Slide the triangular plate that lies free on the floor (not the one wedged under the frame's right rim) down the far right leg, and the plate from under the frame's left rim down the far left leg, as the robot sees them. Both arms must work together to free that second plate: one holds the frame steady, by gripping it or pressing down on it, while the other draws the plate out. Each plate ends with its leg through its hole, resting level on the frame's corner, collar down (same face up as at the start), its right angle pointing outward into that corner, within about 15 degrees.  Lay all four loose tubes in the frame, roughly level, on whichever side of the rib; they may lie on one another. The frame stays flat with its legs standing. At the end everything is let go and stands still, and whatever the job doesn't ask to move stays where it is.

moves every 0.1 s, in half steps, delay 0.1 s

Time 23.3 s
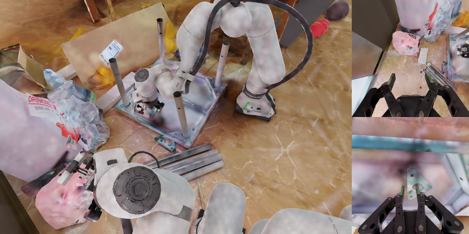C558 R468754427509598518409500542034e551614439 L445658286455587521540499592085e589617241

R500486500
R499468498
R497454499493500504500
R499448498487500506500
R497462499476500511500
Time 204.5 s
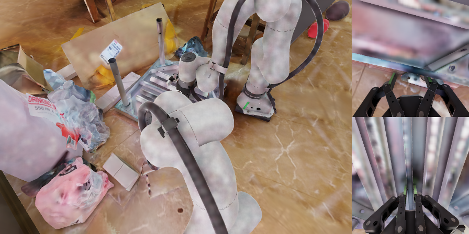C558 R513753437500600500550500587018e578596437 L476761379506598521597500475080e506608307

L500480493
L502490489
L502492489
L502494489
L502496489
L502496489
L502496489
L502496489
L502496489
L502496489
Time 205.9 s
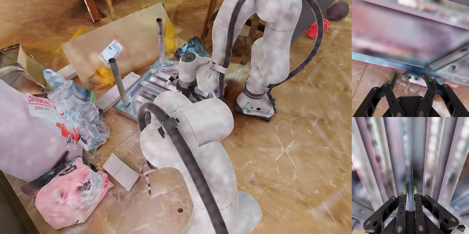C558 R513753437500600500550500587018e578596437 L475761379506598521597499475080e506608307

L503492498
L503490498
L503488498
L503490498
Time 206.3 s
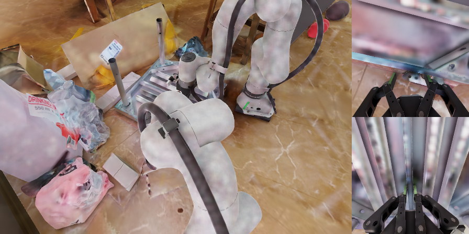C558 R513753437500600500550500587018e578596437 L475760379506598520597499474080e506608307

L503494501
hold
hold
L503502501
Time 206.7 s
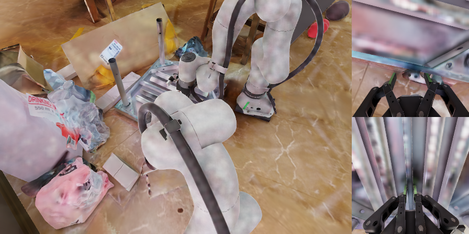C558 R513753437500600500550500587018e578596437 L476758378506598520597499474080e507607306

L503502501
L502502503
hold
hold
L498504504
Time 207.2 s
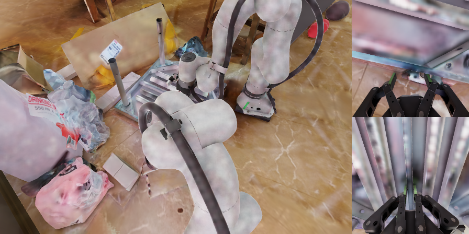C558 R513753437500600500550500587018e578596437 L476759378506598520597499475080e507607306

L496508505
L496508505
L496508505
L496508505
L496508505
L496508505
L496508505
L496508505
L496508505
L495506506
L496504505
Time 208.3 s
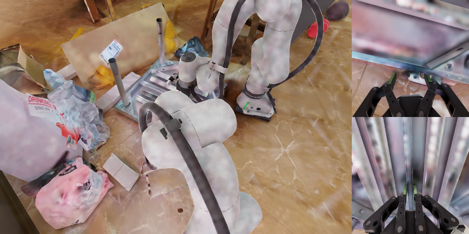C558 R513753437500600500550500587018e578596437 L476759378506598520597499475080e507607306

L496502505
hold
hold
hold
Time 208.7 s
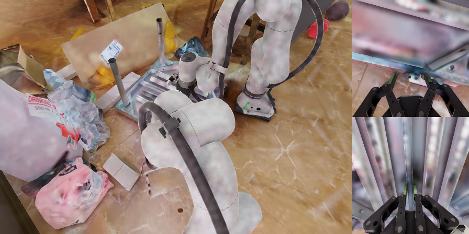C558 R513753437500600500550500587018e578596437 L476760379506598520597499475080e506608307

hold
L501498497498500501466
L501498497498500501466
L501498497500500500466
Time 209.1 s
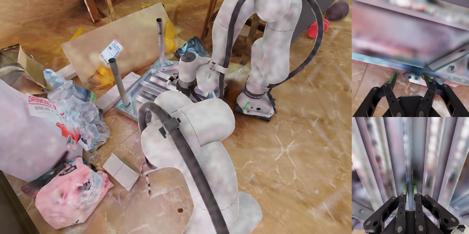C558 R513753437500600500550500587018e579596437 L476759380506598520597499474072e506608307

L501500494498498501482
L503502493497498499486
L503502493497498499486
L503502493497498499486
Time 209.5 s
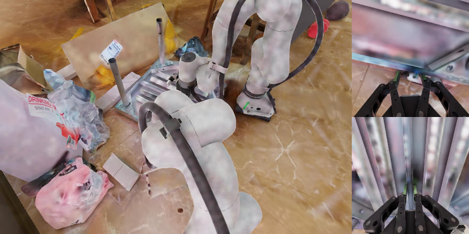C558 R513753437500600500550500587018e579595437 L476759380506598521597500474060e507607307

L503502493
L503502493
L503502493
L503502493
L503502493
L503502493
L503502493
L503502493
L503502493
L503502493
L503502493
L503502493
R504500507 L499500488
R510500515 L496498483
R510500515 L494496480
R510500515 L492494474
R510500515 L488492467
R510500515 L484490462
R509500513 L482490456
R507500514 L478488450
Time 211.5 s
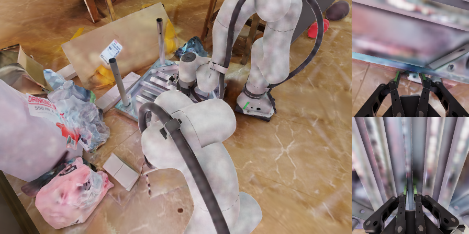C558 R514753437500600500550500587018e579595437 L475758379506598520597499474059e507607306

R506500513 L475486445
R505500514 L474484440
R503500512 L474482433
R501502512 L474480426
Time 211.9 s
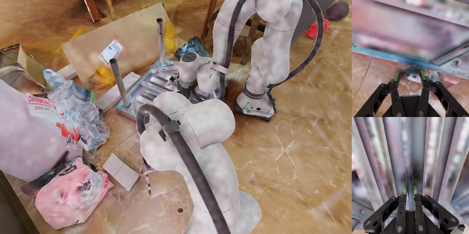C558 R515753437500600500550500587018e579595437 L473758377506598520597499476058e506606305

R497502509 L472476420
R495504506 L473476414
R495504506 L487476434
R493502504 L495474443
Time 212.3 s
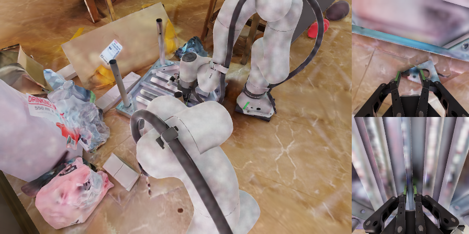C558 R515753437500600500550499587018e579595437 L466757369505598519597500477056e504605301

R492502503 L502472453
R491502501 L504472456
R491502501 L506478462
R491502501 L509484467
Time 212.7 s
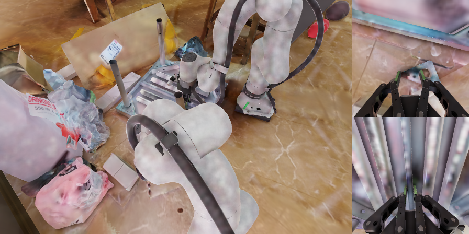C558 R515753437501600500550499587018e579595437 L463757363504598519597500476056e503604299

R491502501 L513488472
R491502501 L513494477
R491502501 L514496481
R491502501 L514502481
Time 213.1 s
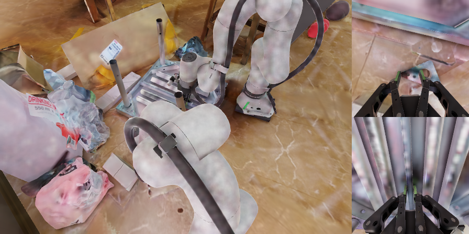C558 R515753437501600500550499587018e579595437 L463757361505598518597500476056e503604298

R491502501 L514502481
R489502502 L512502482
R489502502 L513502484
R491502501 L513502484
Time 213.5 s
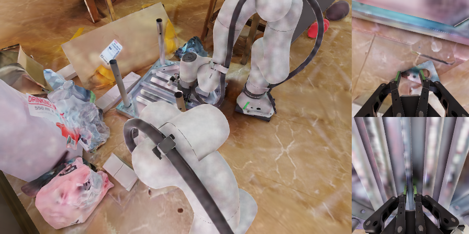C558 R515753437501600500550499587018e579595437 L463757360505598519597500476056e502604297

R489502502 L513502484
R489502502 L513502484
R489502502 L513502484
R489502502 L512502485
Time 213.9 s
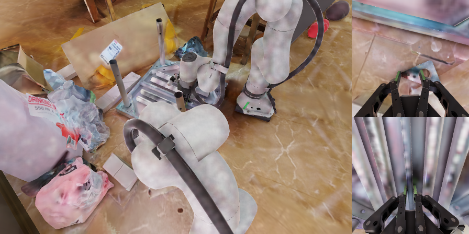C558 R515753437501600500550499587018e579595437 L463758360505598520597500476056e502604297

R489502502 L512502485
R489502502 L513502487
R489502502498500501520 L513504487
R489502502498500501520 L513506487
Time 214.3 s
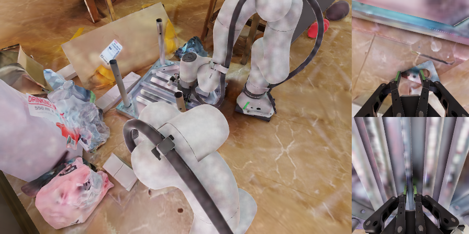C558 R515753437501600500550499587018e579595437 L463758360505598520597500476056e502603297

R489502502498500501520 L513508487
R496504501500500500512 L512510485
R508510502 L513510487499502498514
R516512502 L513510487499502498513
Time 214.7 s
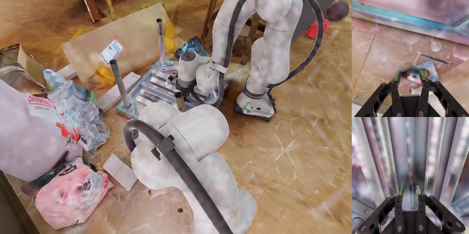C558 R512752437498600500550501587038e579595437 L463758360505598520597500476056e502603297

R516514502 L513510487499502498513
R516512502 L509508489500500500505
R513510501 L503502498
R507506500
